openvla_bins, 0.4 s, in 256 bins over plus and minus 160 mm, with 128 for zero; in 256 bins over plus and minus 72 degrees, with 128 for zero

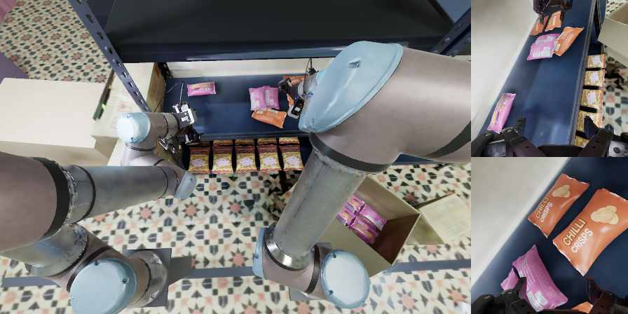R 224 -261 886, -19 -11 97, 66 72 21, 86. L -143 -132 769, 37 -20 91, 31 95 8, 88. Camera 747, 1 -43 -90

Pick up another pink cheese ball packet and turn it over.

74 139 120 139 160 76 251 128 128 128 128 128 128 255
